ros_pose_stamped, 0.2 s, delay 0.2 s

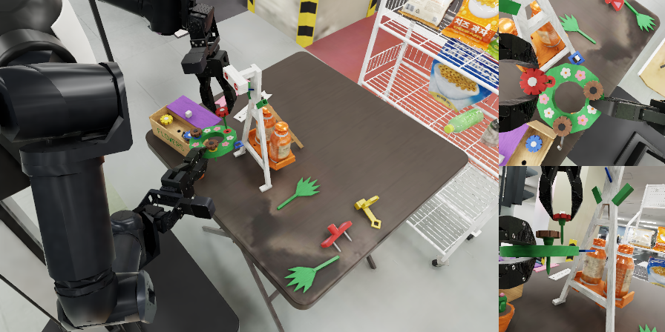R 303 -21 8, 88 46 -12, 0 -26 -97, 16. L 402 23 76, 0 -26 -97, -62 76 -20, 40. Camera -38 -644 820, 39 49 -78, 78 -63 0
right_pose: {position: {x: 0.3033, y: -0.0212, z: 0.0082}, orientation: {x: -0.681, y: 0.313, z: -0.406, w: 0.523}}
right_gripper: {position: 0.0160}
left_pose: {position: {x: 0.4024, y: 0.0227, z: 0.0763}, orientation: {x: 0.322, y: -0.938, z: 0.122, w: 0.044}}
left_gripper: {position: 0.0404}

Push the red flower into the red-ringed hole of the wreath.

right_pose: {position: {x: 0.3033, y: -0.0213, z: 0.0082}, orientation: {x: -0.681, y: 0.313, z: -0.406, w: 0.523}}
right_gripper: {position: 0.0000}
left_pose: {position: {x: 0.4025, y: 0.0198, z: 0.0684}, orientation: {x: 0.323, y: -0.938, z: 0.119, w: 0.046}}
left_gripper: {position: 0.0000}
